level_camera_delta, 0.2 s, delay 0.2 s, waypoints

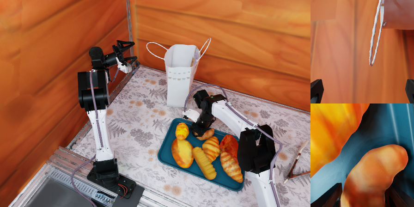R 218 824 547, -10 99 8, 64 0 77, 46. L -99 554 831, 90 -12 43, 7 99 14, 86. Camera 849, 1 75 66, 100 -1 0

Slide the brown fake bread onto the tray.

R495503501501504502510 L501500500499500500501
